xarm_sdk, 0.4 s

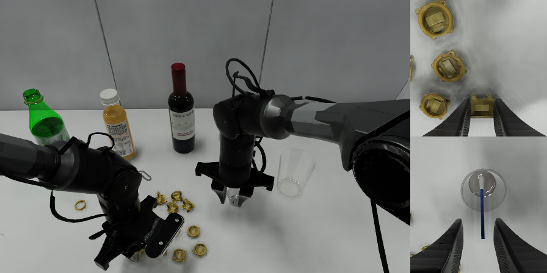R 344 -81 53, -1 0 -100, -26 -97 0, 27. L 251 105 16, -2 1 -100, -88 47 2, 21. Camera -8 -31 561, 72 1 -69, 1 -100 0
right.set_servo_cartesian([344.2, -81.1, 53.2, 179.8, 0.2, -15.0])
right.set_gripper_position(225)
left.set_servo_cartesian([251.1, 105.0, 16.1, 178.7, 0.2, -118.2])
left.set_gripper_position(176)

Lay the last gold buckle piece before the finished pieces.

right.set_servo_cartesian([340.4, -83.4, 44.1, 178.9, 1.0, -15.0])
right.set_gripper_position(221)
left.set_servo_cartesian([251.5, 104.6, 15.2, 178.9, 0.1, -118.2])
left.set_gripper_position(136)
